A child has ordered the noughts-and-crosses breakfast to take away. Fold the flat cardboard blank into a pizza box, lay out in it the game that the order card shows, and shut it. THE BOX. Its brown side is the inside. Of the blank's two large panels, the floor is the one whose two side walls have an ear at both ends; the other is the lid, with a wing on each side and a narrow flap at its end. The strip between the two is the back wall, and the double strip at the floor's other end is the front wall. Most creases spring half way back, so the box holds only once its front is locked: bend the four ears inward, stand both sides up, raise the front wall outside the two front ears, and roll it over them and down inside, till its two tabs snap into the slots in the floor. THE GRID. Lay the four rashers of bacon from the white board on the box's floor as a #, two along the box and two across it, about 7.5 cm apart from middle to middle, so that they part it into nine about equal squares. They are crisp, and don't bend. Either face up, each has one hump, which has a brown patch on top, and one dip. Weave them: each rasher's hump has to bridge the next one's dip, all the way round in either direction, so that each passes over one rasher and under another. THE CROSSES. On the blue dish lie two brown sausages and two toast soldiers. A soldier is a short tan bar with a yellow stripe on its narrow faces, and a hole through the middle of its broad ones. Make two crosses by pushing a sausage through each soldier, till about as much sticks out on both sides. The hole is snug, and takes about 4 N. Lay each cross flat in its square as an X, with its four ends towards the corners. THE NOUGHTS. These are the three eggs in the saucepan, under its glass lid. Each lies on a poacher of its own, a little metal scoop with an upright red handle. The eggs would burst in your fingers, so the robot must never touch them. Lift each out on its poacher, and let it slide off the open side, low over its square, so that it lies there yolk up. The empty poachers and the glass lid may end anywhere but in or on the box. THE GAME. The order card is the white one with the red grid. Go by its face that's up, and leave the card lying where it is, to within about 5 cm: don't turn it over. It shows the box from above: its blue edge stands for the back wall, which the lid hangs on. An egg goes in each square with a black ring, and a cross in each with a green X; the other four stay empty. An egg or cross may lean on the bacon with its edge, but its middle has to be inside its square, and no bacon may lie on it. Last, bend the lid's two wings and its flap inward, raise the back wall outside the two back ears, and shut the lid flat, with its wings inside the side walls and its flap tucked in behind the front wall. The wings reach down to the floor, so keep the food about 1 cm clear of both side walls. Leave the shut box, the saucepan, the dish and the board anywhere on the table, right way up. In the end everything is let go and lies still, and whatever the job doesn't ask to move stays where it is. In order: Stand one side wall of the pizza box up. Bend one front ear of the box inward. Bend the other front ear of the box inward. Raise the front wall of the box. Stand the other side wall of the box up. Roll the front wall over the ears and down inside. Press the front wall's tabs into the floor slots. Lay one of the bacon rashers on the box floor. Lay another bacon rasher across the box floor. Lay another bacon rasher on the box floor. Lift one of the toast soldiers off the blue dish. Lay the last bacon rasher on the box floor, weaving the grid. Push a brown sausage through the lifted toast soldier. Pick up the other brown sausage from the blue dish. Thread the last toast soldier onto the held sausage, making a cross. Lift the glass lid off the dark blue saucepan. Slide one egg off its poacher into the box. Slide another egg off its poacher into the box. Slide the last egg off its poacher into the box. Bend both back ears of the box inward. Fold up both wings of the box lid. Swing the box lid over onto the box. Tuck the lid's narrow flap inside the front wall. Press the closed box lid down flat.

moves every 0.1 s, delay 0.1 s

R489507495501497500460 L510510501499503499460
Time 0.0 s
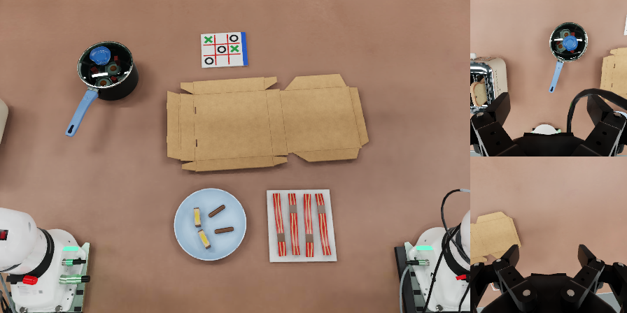C568 R645636414501600499599499485087e633592299 L372625410499600500600501502088e368591297

R477515489502494501460 L521519501498507499460
R457526479504488502460 L539535503497514497460
R442534468505482503471 L553547505496519496469
R431539458507478504487 L563556505495522494484
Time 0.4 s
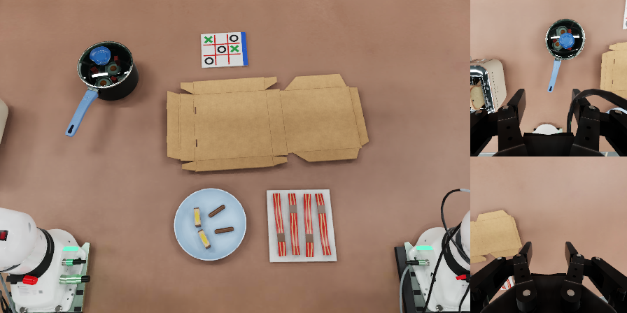C568 R639642414501600499600499491050e632592296 L377631410500600498600500495052e369591298

R427541452508476504493 L567560504494524493493
R426543451509476504500 L568561504495525493500
R427544453509476504500 L567560504495525492500
R427545458509476504500 L566559504495525491500
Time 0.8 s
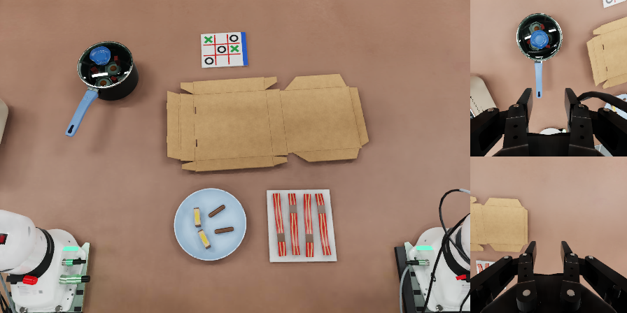C568 R617654405498600505599501514040e630590282 L397649412504600491596494471041e372592302

R426545464509476504500 L566558504495525491500
R424544469509476504500 L566557505496525490500
R422543473508476503500 L567557505496525490500
R420542473508476503500 L568557505497525489500
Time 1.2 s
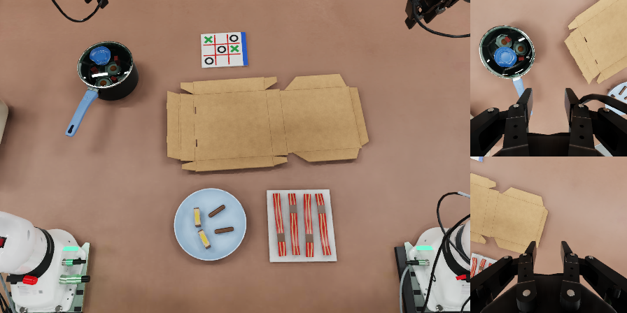C568 R593669396495599512593500537040e630590273 L417668412508598484584485449041e375595309

R419541473509476503500 L568557505497525489500
R419541470509476502500 L568557506497524489500
R419542467509476502500 L568556506497524488500
R421543463508476501500 L569555509497524487500
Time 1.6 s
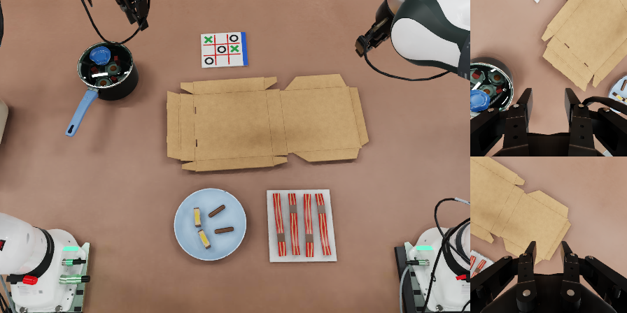C568 R565684387490597521579495561040e628590272 L438690412513596477564474428041e381601321

R423544461508476500500 L570553511497524487500
R427545459508476499500 L572553513497524486500
R431545458509476498500 L573554514497523486500
R438545456510477497500 L574555514497523485500
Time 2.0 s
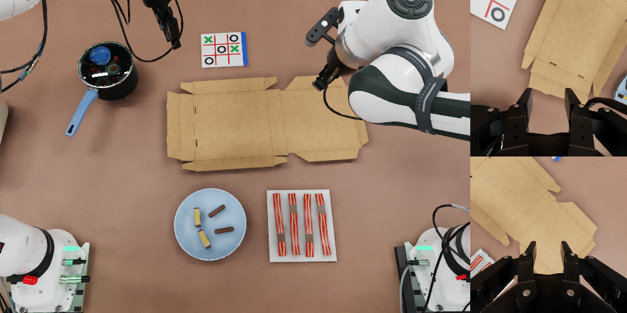C568 R544696375485596525565490575040e625590274 L455705413516594471544467417041e386610331

R441545455510478497500 L574556515498523485500
R443545455510479497500 L571559515498522484500
R442545455510479498500 L567562515499522484500
R442545459509480498500 L555566515500520485500
